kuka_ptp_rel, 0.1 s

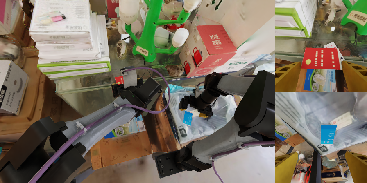R joints -37 108 53 -46 2 -7, 193 -413 -26, -17 9 -98, -51 -86 1, 93. L joints -57 124 85 -20 -46 -47, 365 -95 77, 80 8 -59, 7 -100 -3, 79. Camera 95 -22 615, 37 -20 -91, -23 -97 12

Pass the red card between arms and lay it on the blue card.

R: PTP_REL {A1 2.11, A2 -2.64, A3 -1.08, A4 -1.85, A5 -0.34, A6 2.10}
R: GRIP(93.0)
L: PTP_REL {A1 0.07, A2 -1.71, A3 -3.25, A4 3.12, A5 1.66, A6 2.72}
L: GRIP(75.7)
